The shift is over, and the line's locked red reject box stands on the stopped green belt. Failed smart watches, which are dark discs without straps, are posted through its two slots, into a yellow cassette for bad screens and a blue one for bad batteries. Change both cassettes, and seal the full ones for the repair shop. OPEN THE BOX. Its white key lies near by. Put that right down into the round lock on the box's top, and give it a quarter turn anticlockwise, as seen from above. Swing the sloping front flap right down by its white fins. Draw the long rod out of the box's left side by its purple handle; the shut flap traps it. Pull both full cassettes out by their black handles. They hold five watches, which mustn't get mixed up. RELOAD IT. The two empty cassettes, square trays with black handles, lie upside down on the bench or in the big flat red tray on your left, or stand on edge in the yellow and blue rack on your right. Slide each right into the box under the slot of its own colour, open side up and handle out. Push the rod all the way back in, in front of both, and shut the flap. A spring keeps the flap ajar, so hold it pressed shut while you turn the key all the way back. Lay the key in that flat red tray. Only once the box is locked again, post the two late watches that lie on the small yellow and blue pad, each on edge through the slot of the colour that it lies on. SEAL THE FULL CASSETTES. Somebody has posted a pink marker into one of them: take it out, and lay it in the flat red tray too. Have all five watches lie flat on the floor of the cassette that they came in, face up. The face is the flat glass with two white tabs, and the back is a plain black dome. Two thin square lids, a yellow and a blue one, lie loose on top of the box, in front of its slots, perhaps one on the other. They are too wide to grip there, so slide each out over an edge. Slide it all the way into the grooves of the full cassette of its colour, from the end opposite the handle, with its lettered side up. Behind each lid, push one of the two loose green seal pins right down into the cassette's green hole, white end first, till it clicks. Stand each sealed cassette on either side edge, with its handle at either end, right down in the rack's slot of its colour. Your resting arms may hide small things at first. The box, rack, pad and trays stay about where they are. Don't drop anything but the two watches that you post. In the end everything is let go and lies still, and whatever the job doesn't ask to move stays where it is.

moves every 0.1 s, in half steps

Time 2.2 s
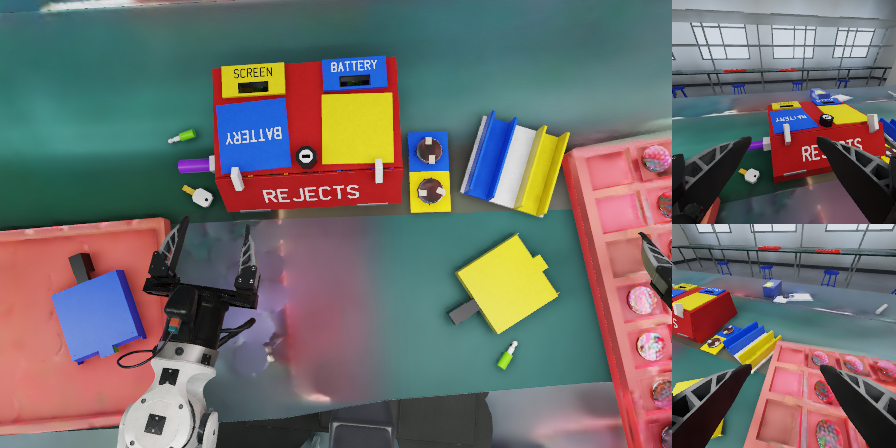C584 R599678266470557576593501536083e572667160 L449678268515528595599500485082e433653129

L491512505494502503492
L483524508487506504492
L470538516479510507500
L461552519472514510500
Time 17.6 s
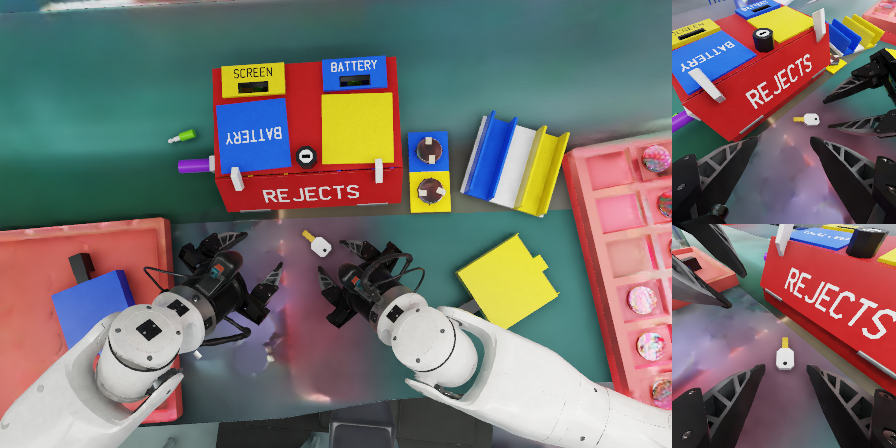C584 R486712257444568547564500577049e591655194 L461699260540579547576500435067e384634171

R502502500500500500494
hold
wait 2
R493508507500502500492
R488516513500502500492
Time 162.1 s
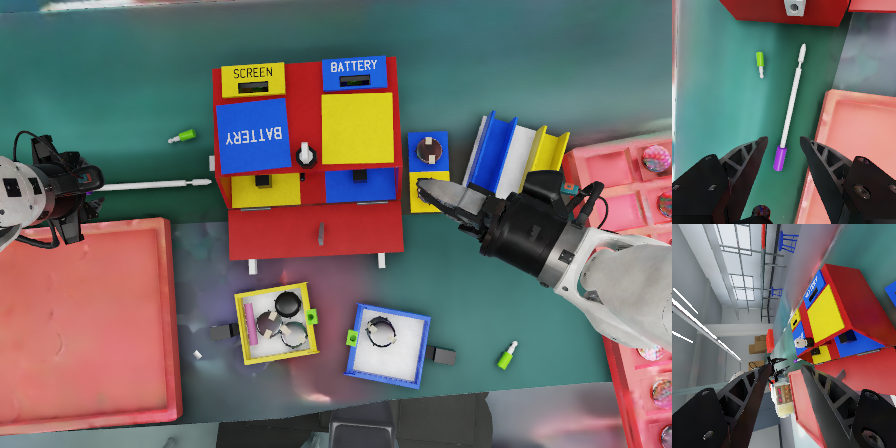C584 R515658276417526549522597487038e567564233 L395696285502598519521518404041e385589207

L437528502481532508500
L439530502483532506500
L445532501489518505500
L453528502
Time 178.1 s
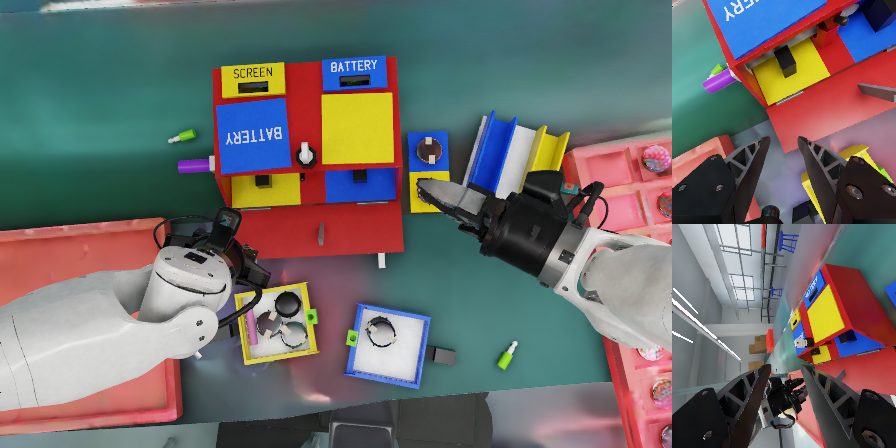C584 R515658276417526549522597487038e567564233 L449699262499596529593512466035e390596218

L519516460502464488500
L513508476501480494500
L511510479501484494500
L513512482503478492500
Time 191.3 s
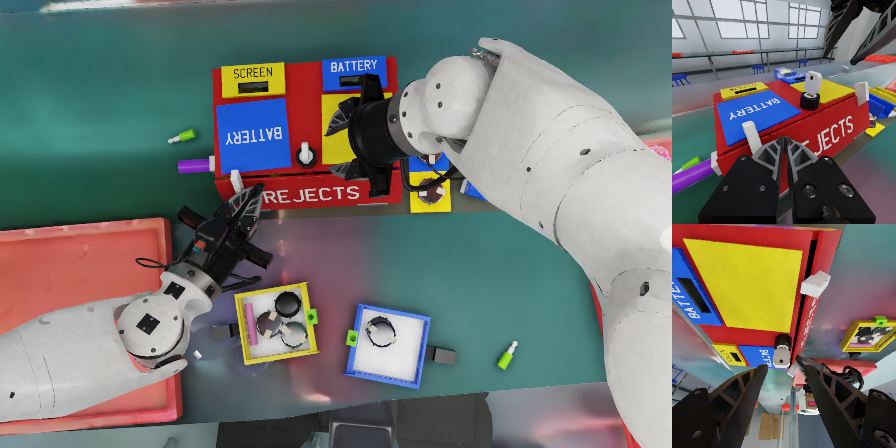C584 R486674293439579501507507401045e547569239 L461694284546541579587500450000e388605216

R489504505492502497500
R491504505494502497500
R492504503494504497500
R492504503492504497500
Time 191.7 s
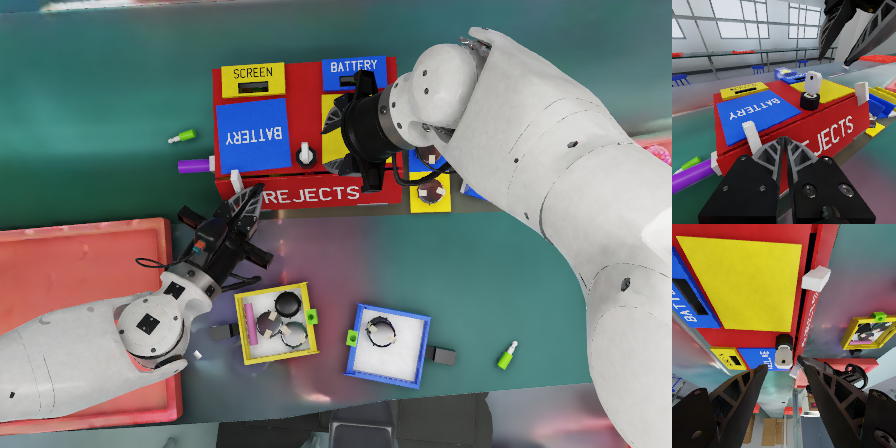C584 R484674293441580499505502400045e546571240 L461694284546541579587500450000e388605216

R494504501494502497500
R496502501
hold
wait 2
R492506499498500500492 L500500502
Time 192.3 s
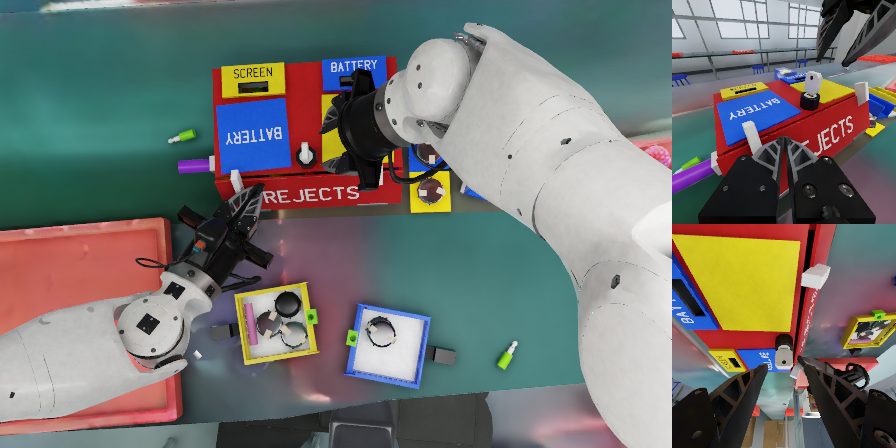C584 R484675294441581498504500400044e545572240 L461694284546541579587500450000e388605216

R490512499500500500492 L499502504
R488514498500500500495 L499502504
R492512499
R494510499 L504500503
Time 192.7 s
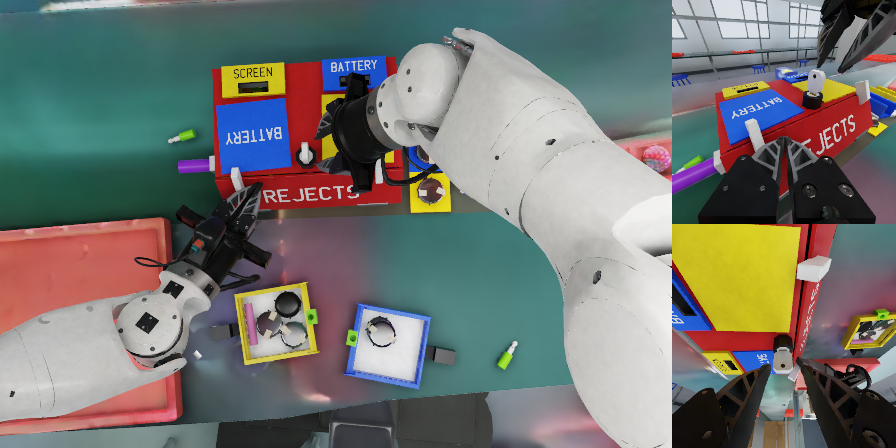C584 R482677293441581498504500400038e543573241 L460695284545541579587501450000e388605216

R494508501 L504502503
R492508501 L504502503
R492508499 L504500503
R494508499 L501500504
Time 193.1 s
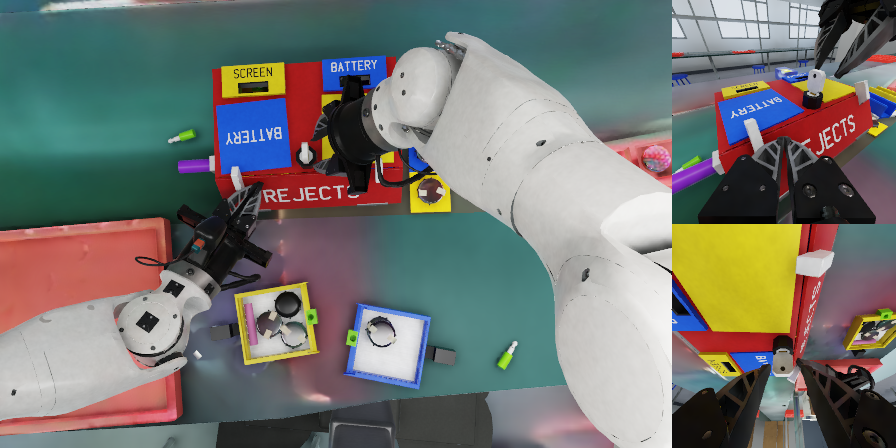C584 R480679293441581498504500400038e543575242 L461695285545541579587500450000e388605216

R494508501 L501500504
R494510501 L501502506
R494510501 L501502506
R496506499 L499500506
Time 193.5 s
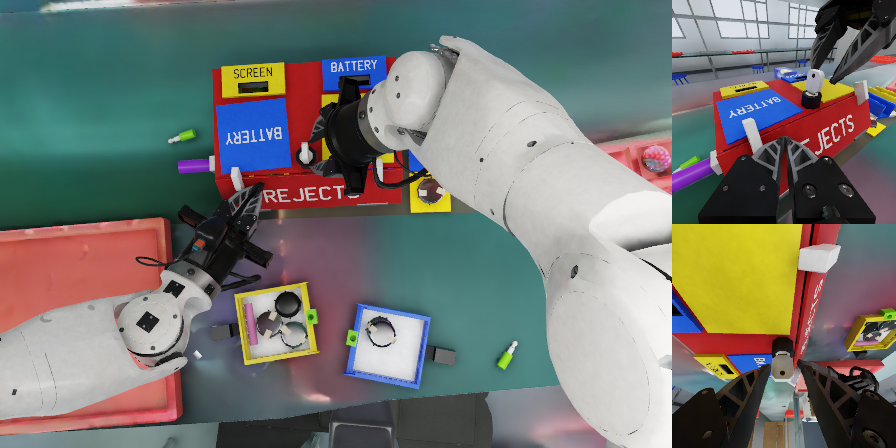C584 R479680293441581498504500400038e542576242 L461695284546541579587500450000e389605216

R500500500 L500500500
R500500500 L500500500
L504496497
L505494495
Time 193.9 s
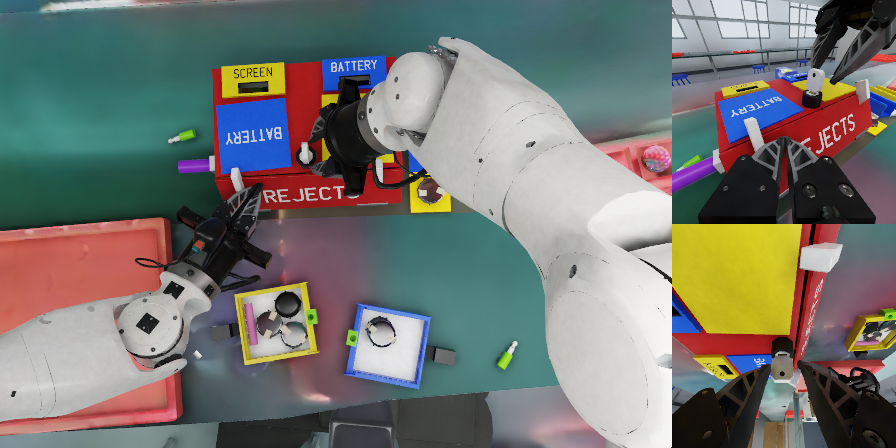C584 R479681293441581498504500400038e542576242 L461695284545541579587500450000e388605216

L504496497
R498504500
R496506501
R494508501
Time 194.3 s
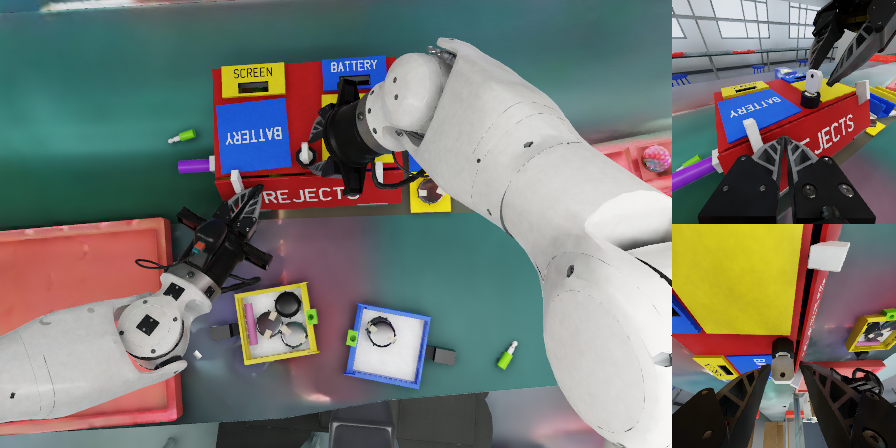C584 R479681293441581498504500400038e542577242 L461695284545541579587500450000e388605216

R494508501
R494508499
R496506499500500500473
R498502500500500500473
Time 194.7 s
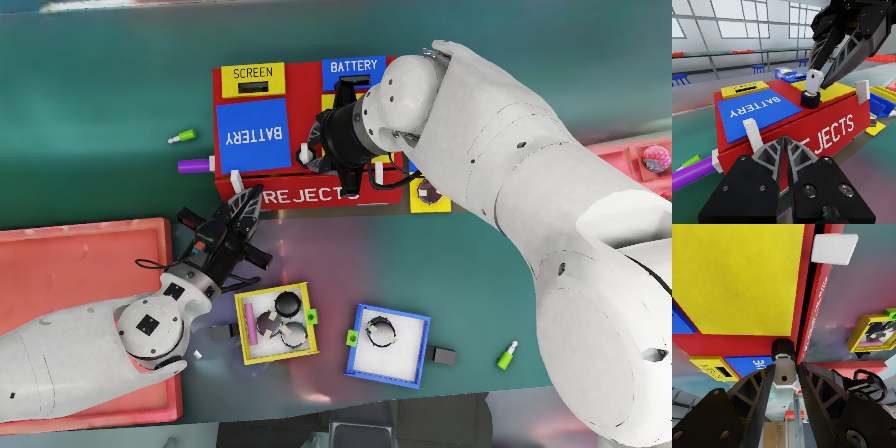C584 R478682293441581498504500400026e541578242 L461695284545541579587500450000e388605216

R500500502500500500484
R500500502500500500486
R500500502500500500486
R500500500500500500486
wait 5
L500500502
L501500504500500498500
L501502506
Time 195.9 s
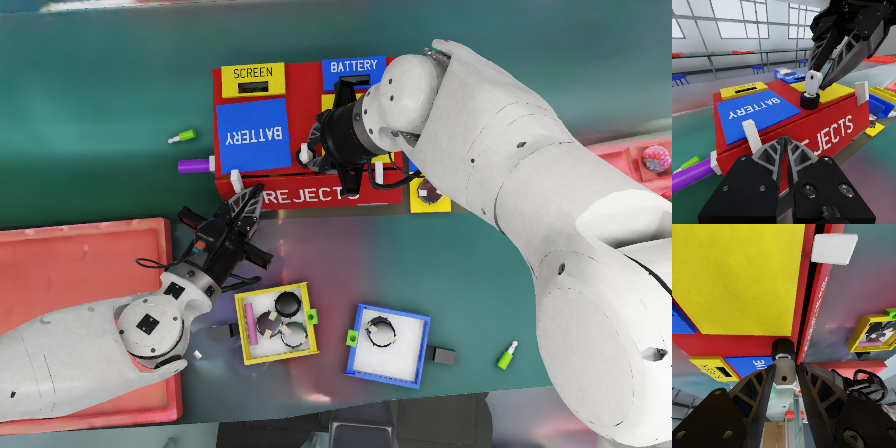C584 R478682293441581498504500400025e541578242 L461695284546540579587500450000e388605216

L499502504
hold
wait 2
L498502502
L497504504
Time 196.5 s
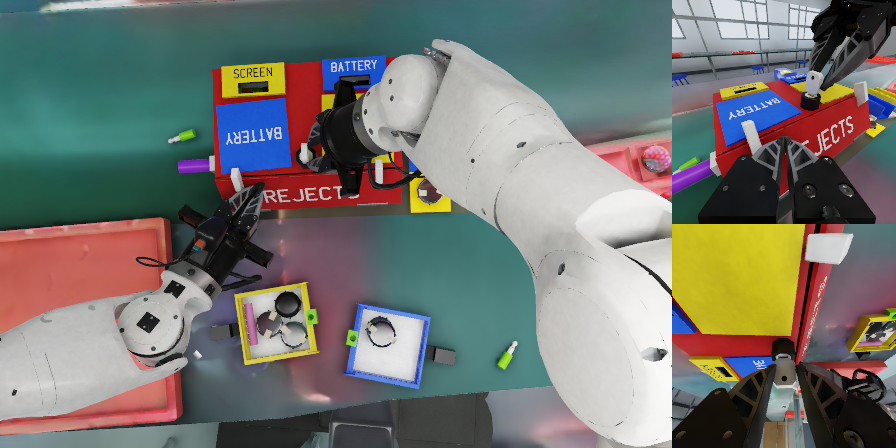C584 R478682293441581498504500400025e541578242 L461695284546540579587500450000e389605216

L497504504
L497504504
L498502502
hold
L497502504
L498502502
hold
L497502504
L497502504
L498502502
L498502502
L498502502
L497502504
L497502504
hold
R500502500500508500490 L498502502
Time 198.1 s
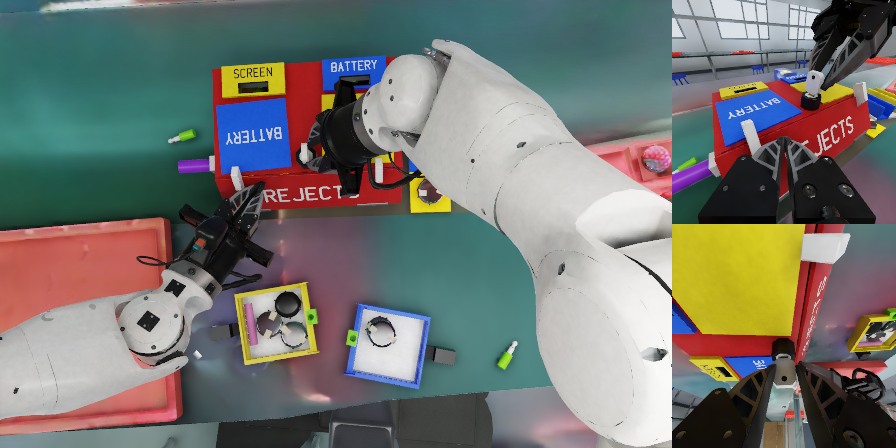C584 R478682293441581498503500400025e541577242 L461695285546540579586499450000e389605216

R500502500500518500490 L497502504
R500502500500530500490 L497502504
R502502500500538500490 L498502502
R502502498500540500490 L498502502
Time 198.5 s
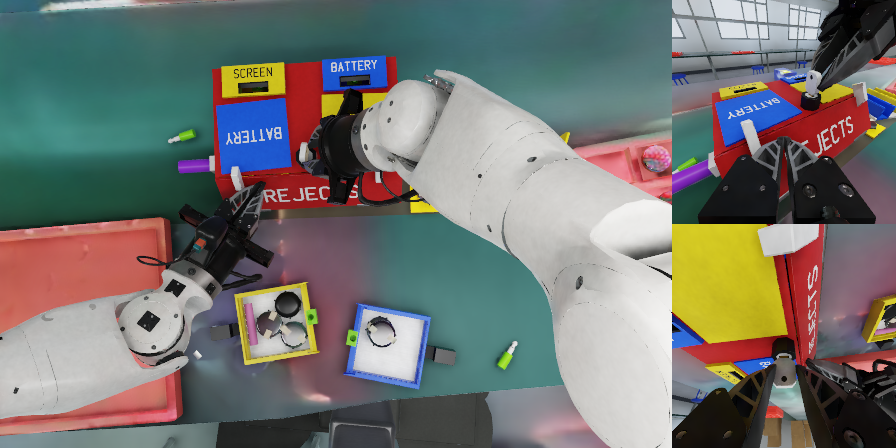C584 R478682294442581512480500402025e542573241 L461695285546540579586499450000e389605216

R502502498500538500490 L497502504
R501502496500538500490 L497502504
R501502496498540500490 L497502504
R501502496498540498490 L496502503
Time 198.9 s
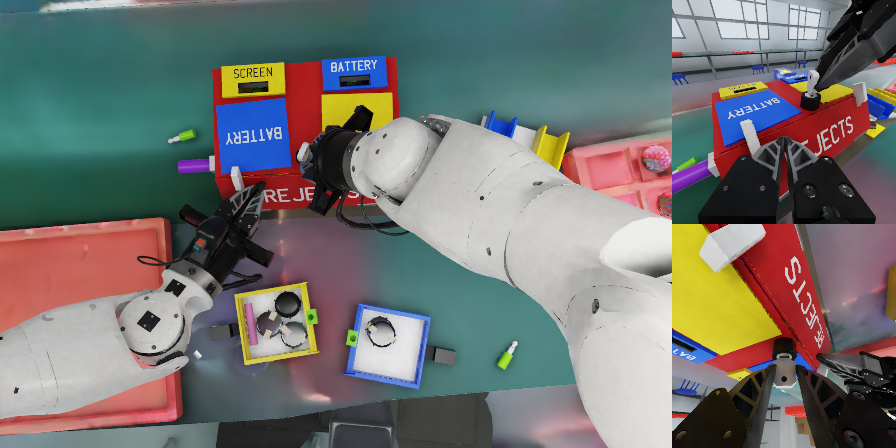C584 R478682294448581528453500412025e543569239 L462695285546540579586499450000e389605217

R501502496500538498490 L496502503
R501502496500538500490e510498499 L496502503
R501502496500538500490e510502501 L496502503
R499502496498538500490 L496502503
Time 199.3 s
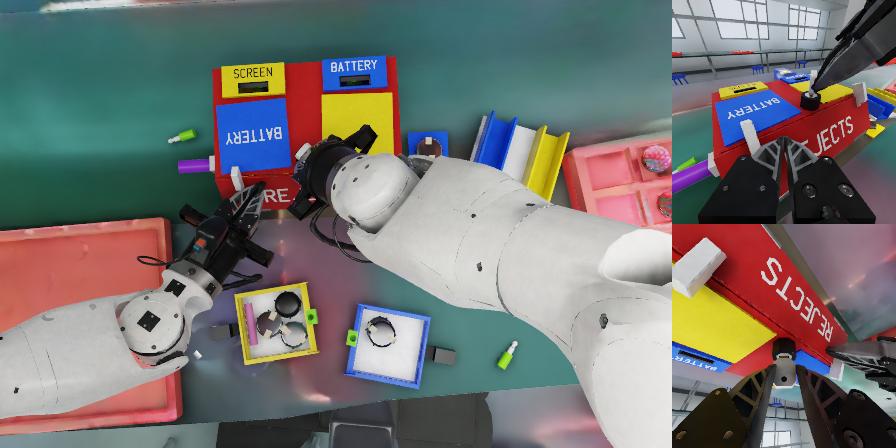C584 R478682294458581542429500429025e543568239 L462695285546540579586499450000e389605217

R499502496498538500490 L496502503
R499502496500538500490 L496502503
R499502496500538500490 L496502503
R499502496498538500490 L496502503
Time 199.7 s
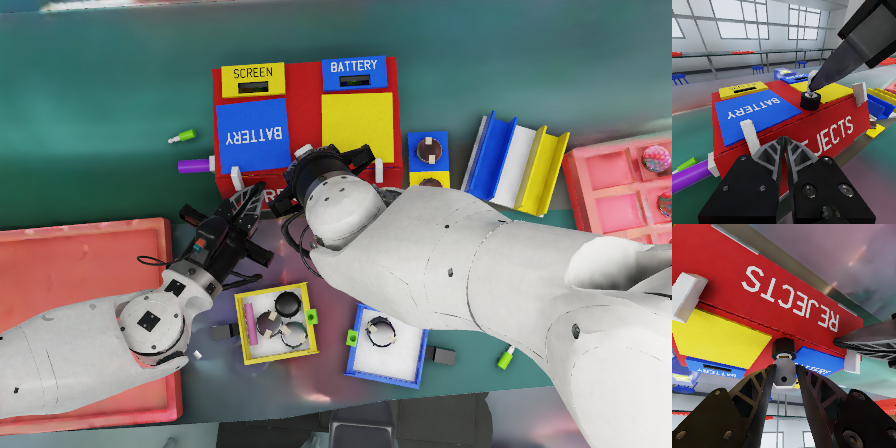C584 R478682294472581552412500453025e541569239 L462695285546540579586499450000e389605217

R496502497498538502490 L496502503
R496502497500538502490 L496502503
R497502496500538500490 L496502503
R496502497498538500490e483528510 L496502503
